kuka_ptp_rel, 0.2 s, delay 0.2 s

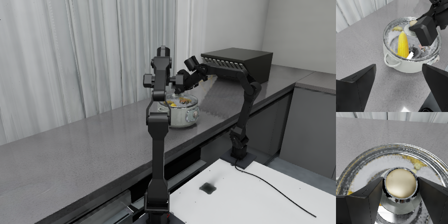R joints 5 81 81 -42 0 0, 399 -267 192, 74 6 -67, 8 -100 0, 41. L joints -49 108 130 -62 0 0, 320 -68 281, 51 -59 -63, -76 -65 0, 64. Camera -465 751 638, 62 -67 -40, -73 -68 0

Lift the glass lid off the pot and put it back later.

R: PTP_REL {A1 0.04, A2 -0.29, A3 -0.65, A4 0.91, A5 0.16, A6 0.14}
R: GRIP(70.4)
L: GRIP(64.6)
